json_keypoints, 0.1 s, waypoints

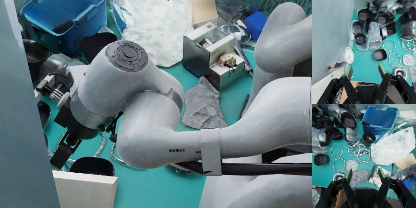R 350 -330 389, 48 1 -88, 2 -100 0, 88. L 352 335 387, 47 -1 -88, 0 -100 1, 88. Camera -78 935 1222, 25 -67 -70, -94 -35 0
{"right": {"points": [292.2, -331.0, 494.2, 348.9, -276.5, 388.8, 350.6, -384.1, 389.0]}, "left": {"points": [295.4, 336.0, 493.5, 351.6, 281.1, 388.0, 351.5, 388.7, 386.9]}}

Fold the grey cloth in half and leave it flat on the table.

{"right": {"points": [286.6, -325.9, 483.6, 343.5, -291.5, 378.1, 344.6, -359.1, 378.3]}}
